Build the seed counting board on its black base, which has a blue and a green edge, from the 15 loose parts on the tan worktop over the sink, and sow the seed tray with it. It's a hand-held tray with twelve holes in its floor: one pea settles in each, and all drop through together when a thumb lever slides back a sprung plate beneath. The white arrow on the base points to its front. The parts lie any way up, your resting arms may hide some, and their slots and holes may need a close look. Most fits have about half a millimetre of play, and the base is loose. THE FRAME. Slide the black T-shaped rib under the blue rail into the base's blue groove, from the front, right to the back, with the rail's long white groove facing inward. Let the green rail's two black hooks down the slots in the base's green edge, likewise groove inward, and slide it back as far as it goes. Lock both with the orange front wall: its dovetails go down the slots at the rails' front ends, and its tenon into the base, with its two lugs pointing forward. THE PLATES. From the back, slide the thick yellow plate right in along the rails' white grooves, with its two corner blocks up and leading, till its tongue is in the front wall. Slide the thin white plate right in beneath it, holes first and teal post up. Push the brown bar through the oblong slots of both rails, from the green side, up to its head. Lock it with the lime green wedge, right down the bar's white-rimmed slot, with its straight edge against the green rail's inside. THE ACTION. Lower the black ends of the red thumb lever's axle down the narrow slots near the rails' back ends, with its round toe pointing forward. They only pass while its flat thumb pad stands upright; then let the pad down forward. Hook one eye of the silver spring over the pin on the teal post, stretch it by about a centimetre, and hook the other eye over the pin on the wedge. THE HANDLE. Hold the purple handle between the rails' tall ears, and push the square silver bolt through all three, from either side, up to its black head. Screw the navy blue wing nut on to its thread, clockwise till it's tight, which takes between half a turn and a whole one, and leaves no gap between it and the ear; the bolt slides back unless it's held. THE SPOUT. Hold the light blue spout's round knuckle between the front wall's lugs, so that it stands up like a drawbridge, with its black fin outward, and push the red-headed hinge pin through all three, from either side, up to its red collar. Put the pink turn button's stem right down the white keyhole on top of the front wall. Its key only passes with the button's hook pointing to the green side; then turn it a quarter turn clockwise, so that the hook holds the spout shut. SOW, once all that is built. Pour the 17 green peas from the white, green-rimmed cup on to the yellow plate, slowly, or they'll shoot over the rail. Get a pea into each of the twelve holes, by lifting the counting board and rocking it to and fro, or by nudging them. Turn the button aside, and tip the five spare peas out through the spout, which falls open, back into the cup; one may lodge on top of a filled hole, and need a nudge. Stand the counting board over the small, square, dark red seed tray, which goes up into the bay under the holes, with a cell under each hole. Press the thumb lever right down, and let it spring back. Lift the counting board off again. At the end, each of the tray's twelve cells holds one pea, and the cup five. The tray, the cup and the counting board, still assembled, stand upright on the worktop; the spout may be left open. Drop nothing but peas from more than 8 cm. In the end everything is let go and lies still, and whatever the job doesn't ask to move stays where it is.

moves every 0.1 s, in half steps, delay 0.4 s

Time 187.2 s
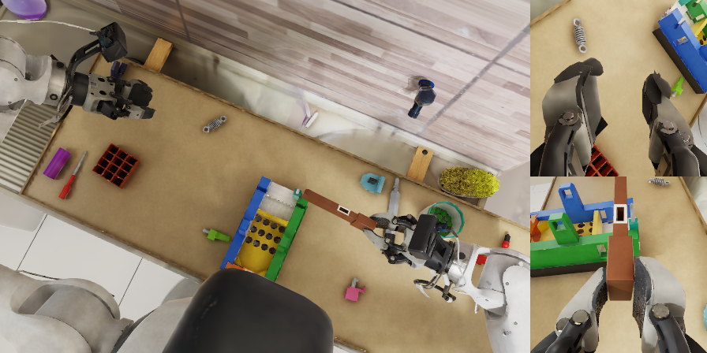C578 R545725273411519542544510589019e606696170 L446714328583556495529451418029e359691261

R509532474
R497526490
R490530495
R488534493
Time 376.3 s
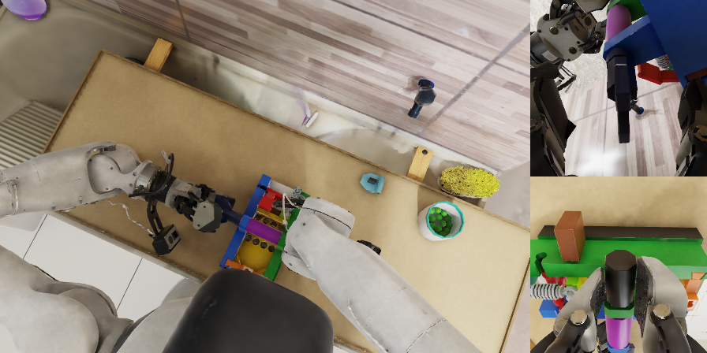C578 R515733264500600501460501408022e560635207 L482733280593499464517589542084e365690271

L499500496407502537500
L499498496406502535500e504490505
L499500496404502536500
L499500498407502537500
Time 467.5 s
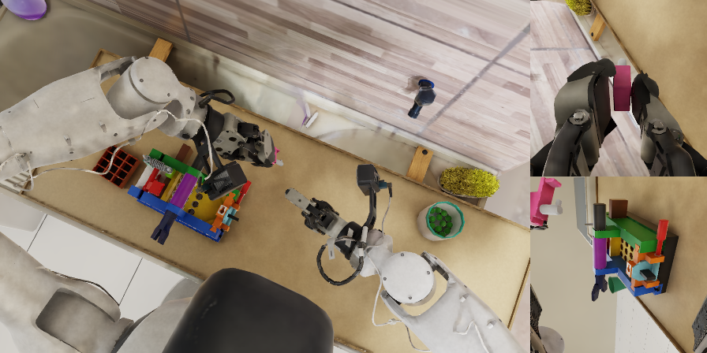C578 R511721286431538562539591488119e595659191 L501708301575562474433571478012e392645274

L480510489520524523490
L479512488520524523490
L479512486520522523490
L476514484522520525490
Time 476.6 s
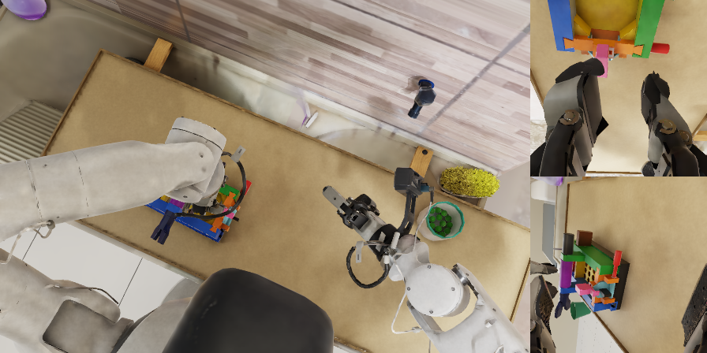C578 R533721289448545572559580493103e596660178 L475723289506600500533498594027e403631262

R561506494511508482500 L476470537501482489500
R573506492512508479500 L472462546502478487500
R542502495505506488500 L484476528501486491500
R544502493505506488500 L481478527501486489500
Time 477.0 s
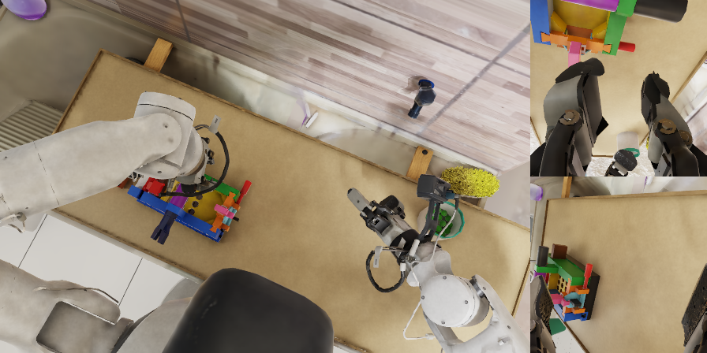C578 R545723288458546578568573494103e598664171 L471716297513599503520494598027e395633259

R561504487511506480500e500528460 L471472534500482487500
R571506486512508479500e499528454 L467466542500480485500
R566502484512506479500 L464466540499480484500
R567504479512506478500 L460468540499478482500
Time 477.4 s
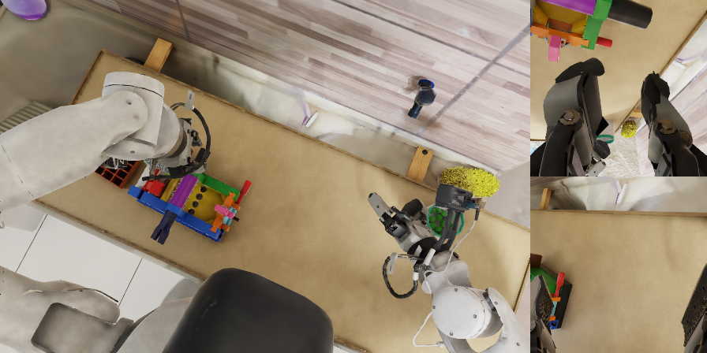C578 R556724287467546582577564494103e597666164 L467711304520598506508492599027e389635258

R564504478510506478500 L461470535499480484500
R563508472510506478500 L458472534499480482500
R563510468511504474500 L454472535500478479500
R552512471508502479500 L461476531499482482500
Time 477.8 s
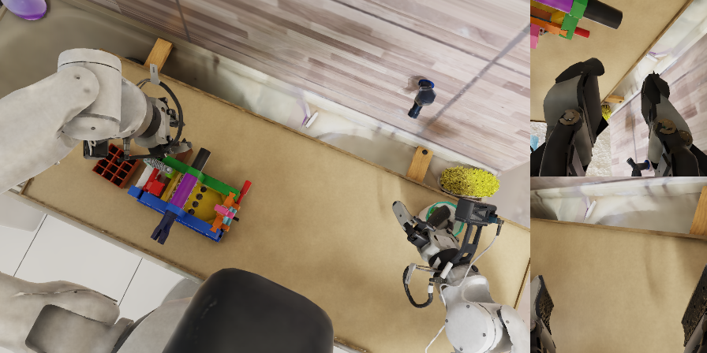C578 R570725284478544587586551496103e596668157 L460704312530595509494493600027e381640256

R547514469510502478500e484490482 L455478531498482480500
R551518461514500471500 L445478534497478476500
R532516469509500481500 L460484525497484482500e478522482
R518526469509496481500 L459488523497486482500e481518479
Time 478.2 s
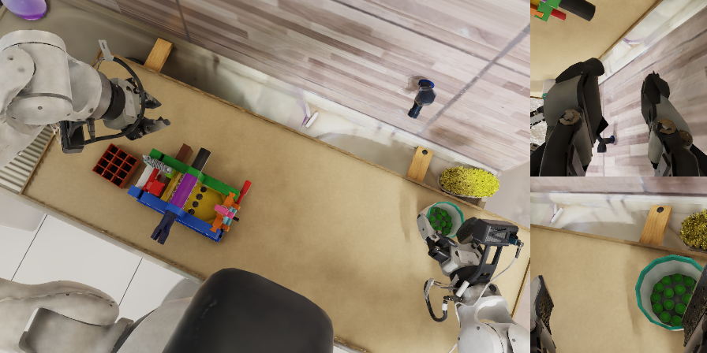C578 R583727279488540591593536497103e592664152 L452699319540591513479496598027e372647253

R512534465515490473500 L444488530495480476500
R508532472506494486500 L459492523497486482500
R498546488503494491500 L464498518497488482500
R487560498510490484500 L458500519495486478500
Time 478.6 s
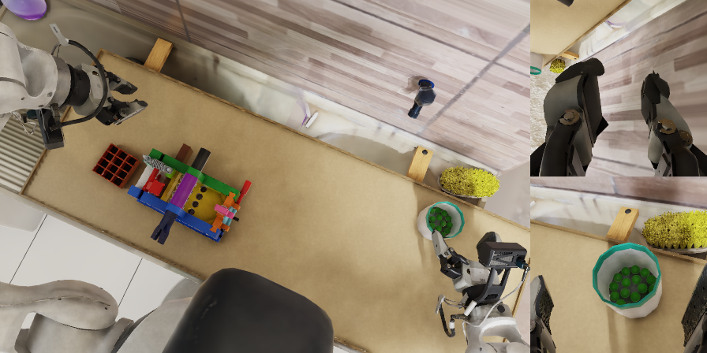C578 R591730272494533594598518500103e589662149 L443695324551584516467502594027e366655250

R484566496507492489500 L460502521496486480500e488512481
R491536499 L456508522493486477500e490510480
R498510501 L445516525489484472500
L444528530488482468500
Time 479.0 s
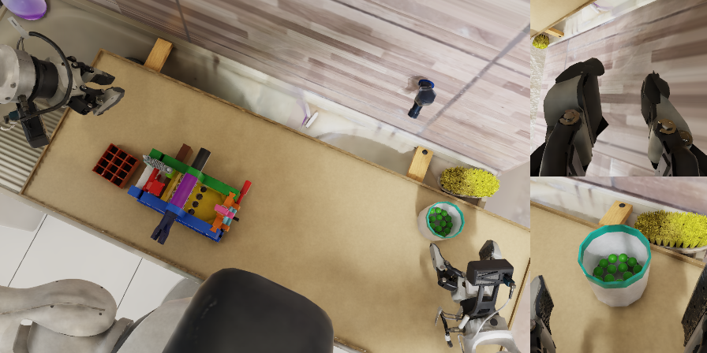C578 R592737269492527596600503507103e591664150 L434694329561577520458510590027e361661247

L448536529488484468500
L460546525486486469500
L469548522487488473500
L479540515490494480500e491534513
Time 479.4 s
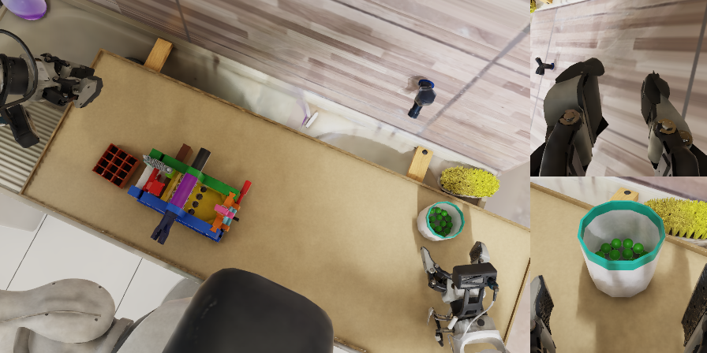C578 R590744268490525596600500510103e595670152 L425696334572565522452524584027e359664244

L489532512491496486500e492536515
L497524511494498487500
L499522511495498489500
L499520509494498494500
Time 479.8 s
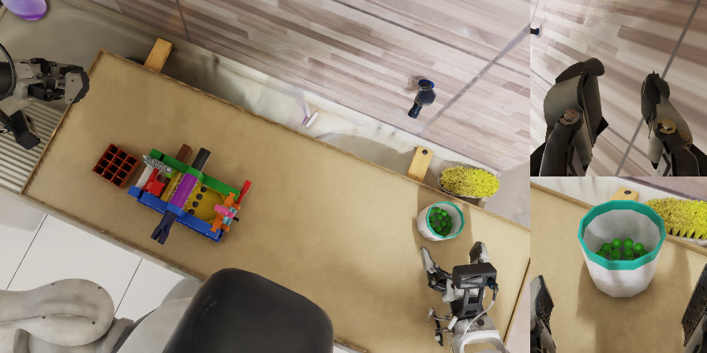C578 R590744268490525596600500510103e595670152 L418705338583551524452541577027e357668245

L497518505494498495500
L497516505496500495500
L499514504e495522506
L499514502497500497500e495522504
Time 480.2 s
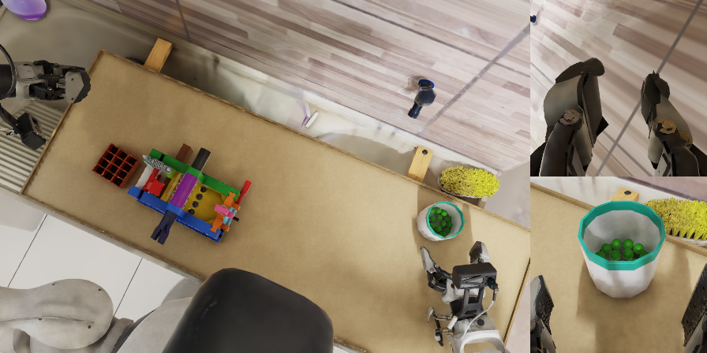C578 R590744268490525596600500510103e595670152 L417709341586545523454549575027e356674247

L499506504498498494500
L499508504
L501506502499500496500
L500504500
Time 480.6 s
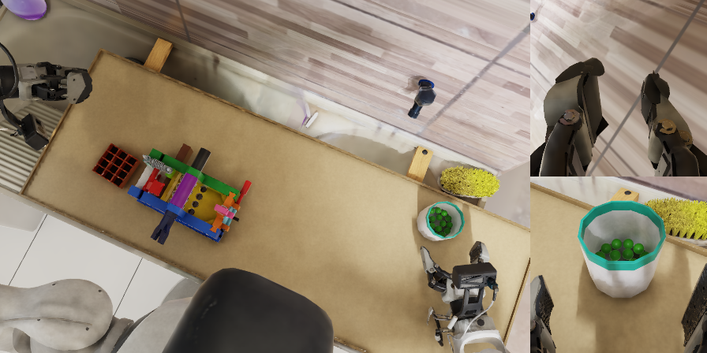C578 R590744268490525596600500510103e595670152 L417713341587543522456552573027e356676249

hold
hold
hold
R499504517
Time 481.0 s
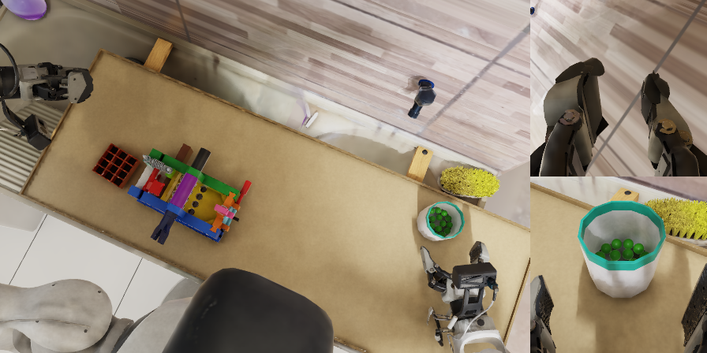C578 R590744268490525596600500510103e595670152 L417713342589540523457554573027e356677249

R499508530
R497506530
R498506526
R498502515
R497502511
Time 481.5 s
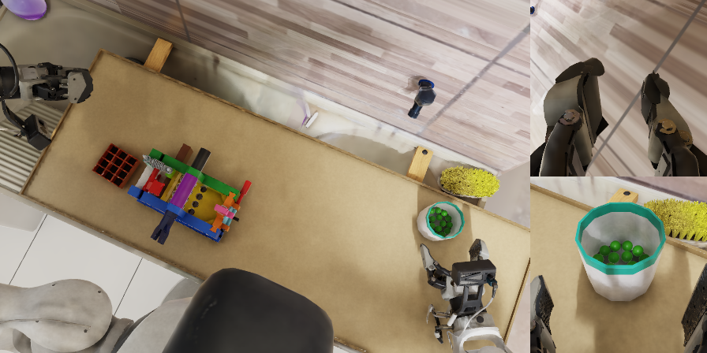C578 R590744270491525596600500510103e596672152 L417714342589540523457554573027e356678250

R498504513
R498504513
R500504513
R499504511
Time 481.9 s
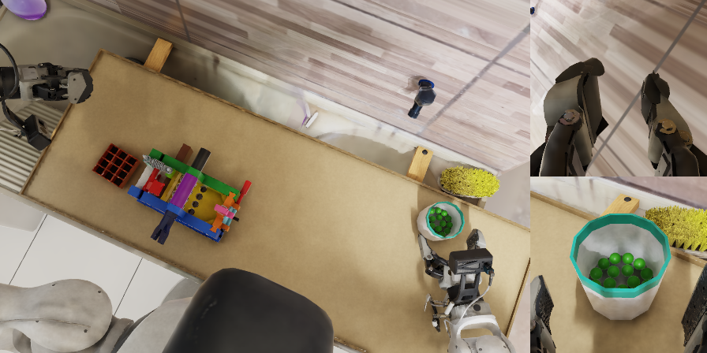C578 R590745275490525596600500510103e598678153 L417714342589540523457554573027e356678250

R499502509
R499502509
R500502506
hold
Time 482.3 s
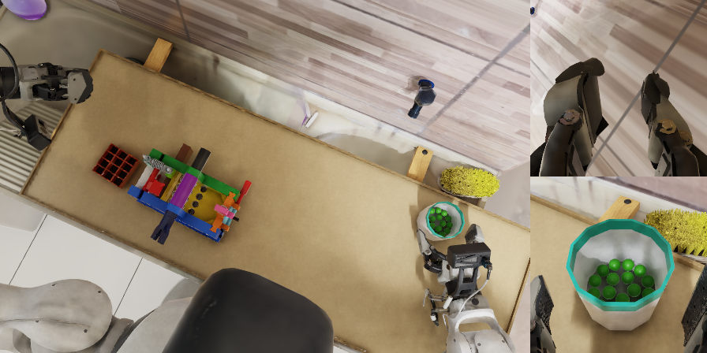C578 R589746277490525596600500510103e599682153 L417714342589540523457554573027e356678250

R500502500498500501460
R500502500498500501460
R500500500500500500460
R500500500500500500460
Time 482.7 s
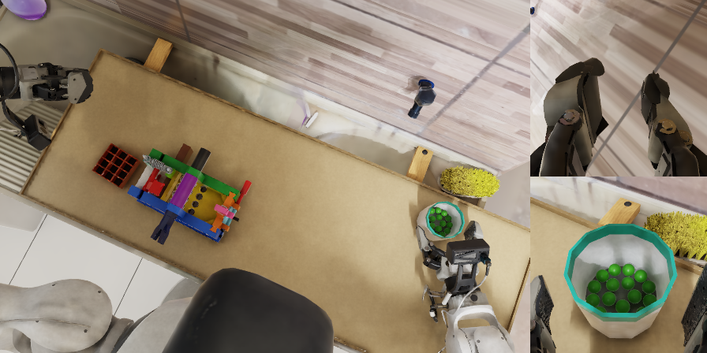C578 R589746279490525596600500510103e600684153 L417714342589540523457554573027e356678250

R500500500500500500460
R500500500500500500460
hold
hold
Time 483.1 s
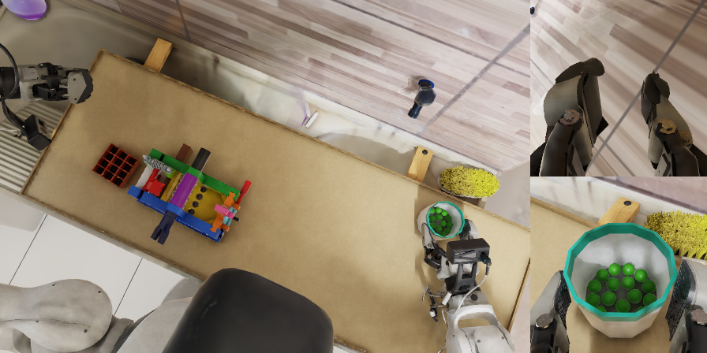C578 R589746279490525596600500510077e600684153 L417714342589540523457554573027e356678250

hold
hold
R500482500
R500464500
R498470501
R498486501
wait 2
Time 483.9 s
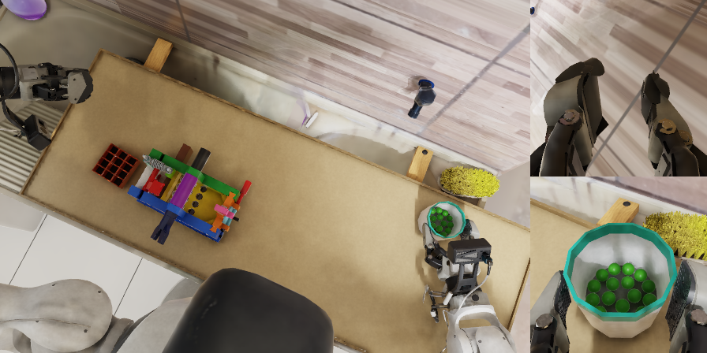C578 R590745279491526596600501509077e600683153 L417714342589540523457554573027e356678250

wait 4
Re499526484
Re497552470
R499496502e494564466
R497494505e492566469
R491502505e492570473
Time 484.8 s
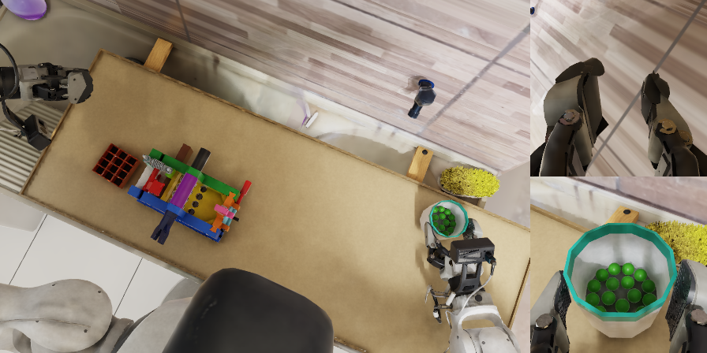C578 R590742279491526596600500510077e599681152 L417714342589540523457554573027e356678250

R485510505e490578476
R483514505e488590474
R485514505e483602472
R481514506e484596476
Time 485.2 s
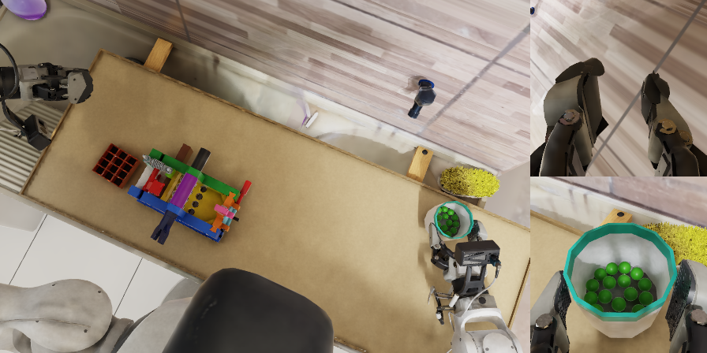C578 R592740278493524597600500508077e597689146 L417714342589540523457554573027e356678250

R479514506496496501490e487592479
R478514509496494501490e488586483
R476514510496494501490e490580486
R474512510496494501490e493574490
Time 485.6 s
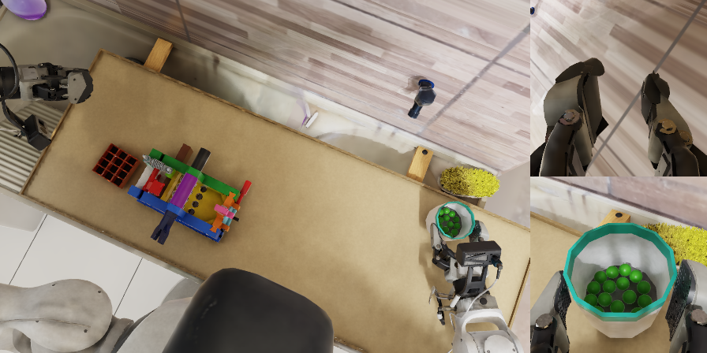C578 R592740278493524597600500507077e597692144 L417714342589540523457554573027e356678250

R474512510496494501490e494568494
R472512511496492501490e494562495
R474506512498494501490e495554497
R480502510e498542499
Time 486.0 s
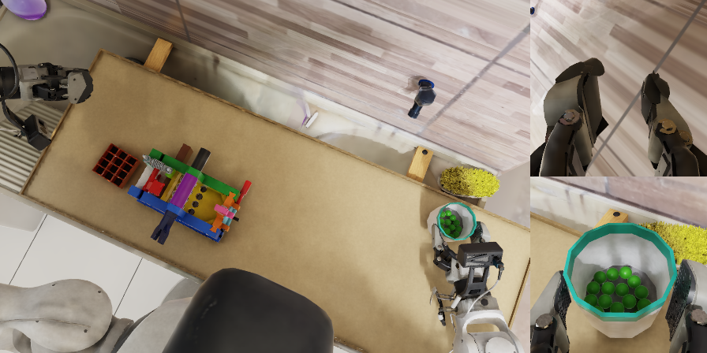C578 R593740277494524597600500506077e596695143 L417714342589540523457554573027e356678250

R486502509
R489500505
R492504502
R492508502
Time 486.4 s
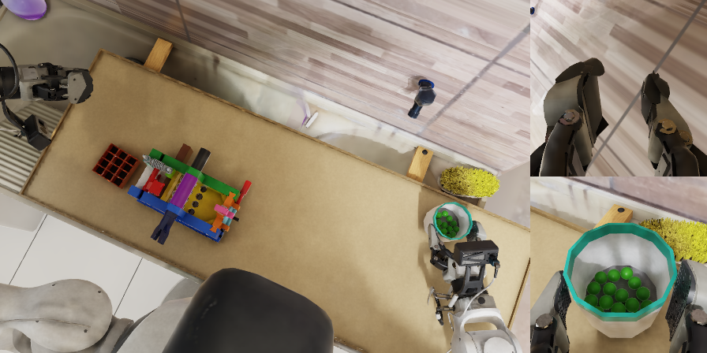C578 R591742278492526596600500508077e595700142 L417714342589540523457554573027e356678250

R492508502
R492508502
R494504502
hold
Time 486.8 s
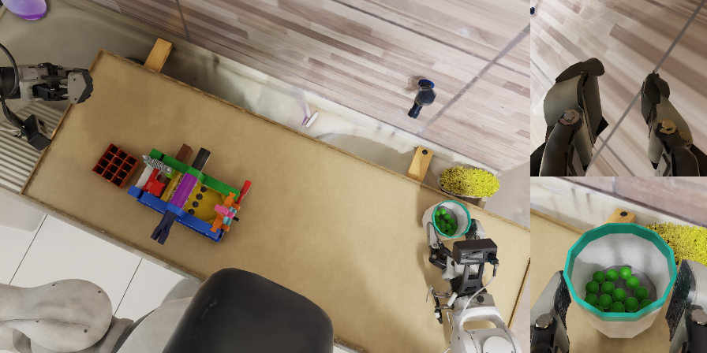C578 R590741279492525596600500508077e595701142 L417714342589540523457554573027e356678250

hold
hold
hold
hold
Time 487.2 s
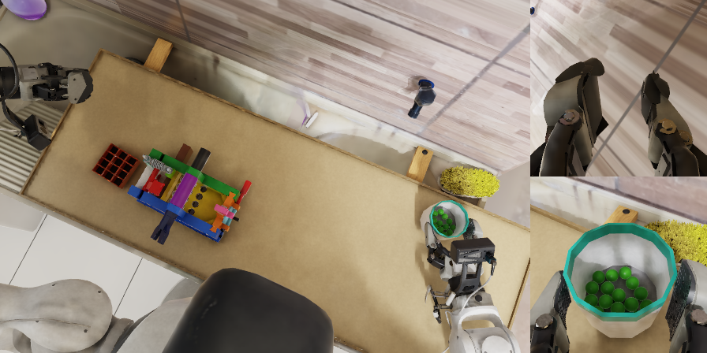C578 R590742279491526596600501509077e595702142 L417714342589540523457554573027e356678250

R494464506489498504490
R487428512477494507490
R452404515477492507490
R421416510475494508490
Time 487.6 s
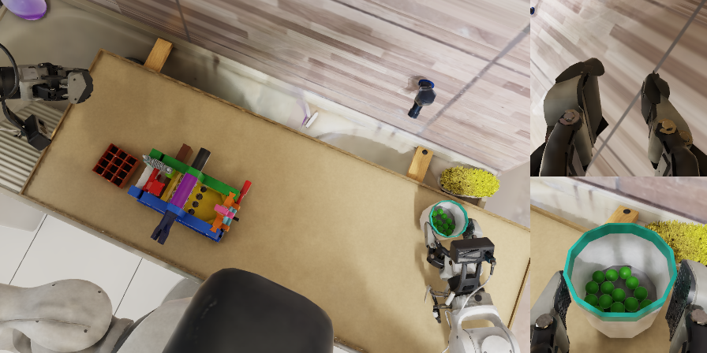C578 R589742279491526596600501509077e595702143 L417714342589540523457554573027e356678250

R413436504479492506490
R427450501483492505490
R435460501483494505490
R459472502490496503490
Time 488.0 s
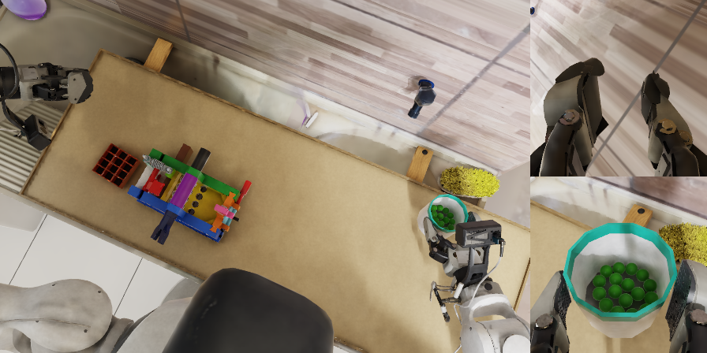C578 R583731280486543589599509511077e597702145 L417714342589540523457554573027e356678250

R456476501490496503490
R445476498483498505490
R429466501483494505490
R456476501492496502490
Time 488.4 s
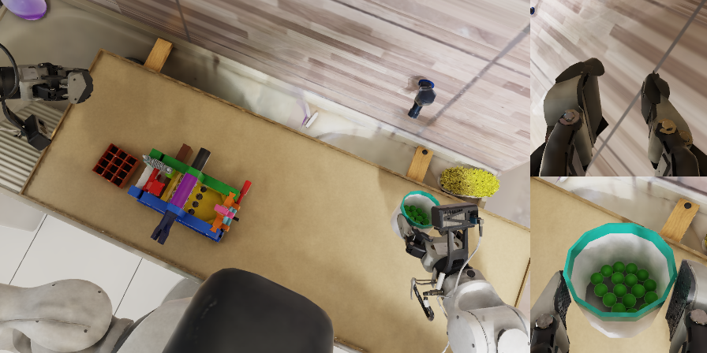C578 R569723280480554582598516514077e601699154 L417714342589540523457554573027e356678250

R459478502492498502490
R443478499485498505490
R429470499485494505490
R458480500490496503490
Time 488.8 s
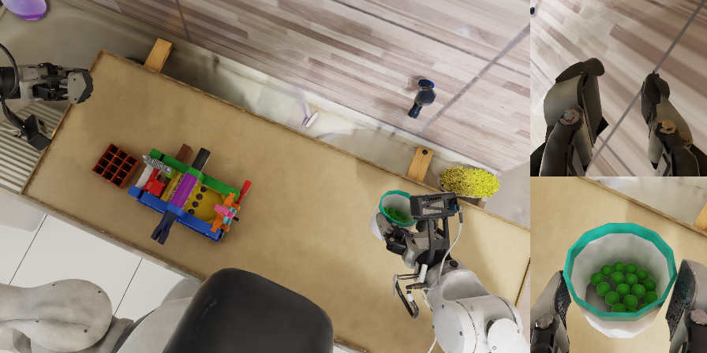C578 R558718279476562575597521514077e604695164 L417714342589540523457554573027e356678250

R460482500490496503490
R446480500485498505490
R431476500485496505490
R456484501492498502490
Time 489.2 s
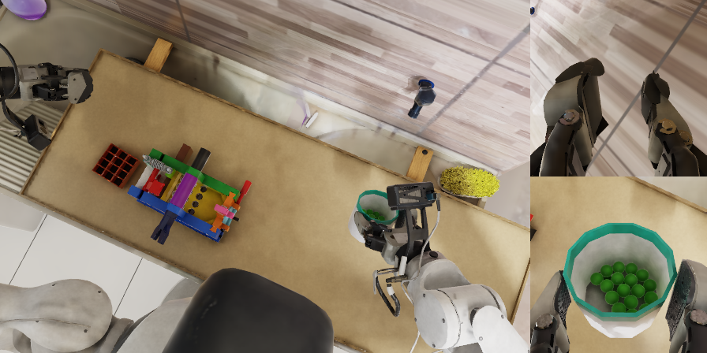C578 R547714279472568567596525514077e606689174 L417714342589540523457554573027e356678250

R456486499492498502490
R441484497487498504490
R429480499487494504490
R458486500492496502490
